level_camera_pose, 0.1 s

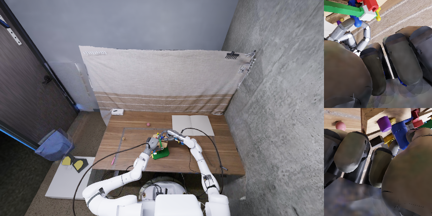R 16 1113 629, -88 43 -20, 23 1 -97, 15, tips -11 -155 232, -8 -174 232, 4 -138 136, 28 -137 128, 36 -151 114. L -12 1053 540, 22 90 39, -4 -39 92, 91, tips -68 119 222, -69 224 220, -24 140 124, -1 144 121, 16 150 113. Camera 1317, 1 74 67, 100 -1 0
R504778407412543480523501403015t500500500i500500500m500500500r500500500l500500500 L497763385522590539496461592091t500500500i500500500m500500500r500500500l500500500

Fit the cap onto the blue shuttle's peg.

R504779407412543480523501403000 L497763385522590539495461592094
